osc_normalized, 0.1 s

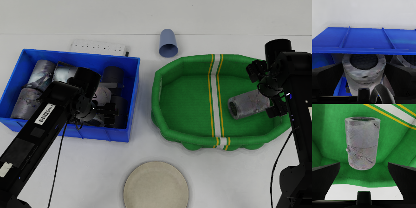R 433 -312 121, 29 -6 -95, 90 35 25, 88. L 364 192 103, 32 -2 -95, 6 100 0, 76. Camera -33 -5 862, 50 1 -86, 1 -100 -1

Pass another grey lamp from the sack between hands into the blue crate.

[0.001, 0.003, 0.002, -0.001, -0.005, 0.003, -1.00, -0.006, 0.003, -0.003, 0.001, 0.004, 0.001, 0.07]
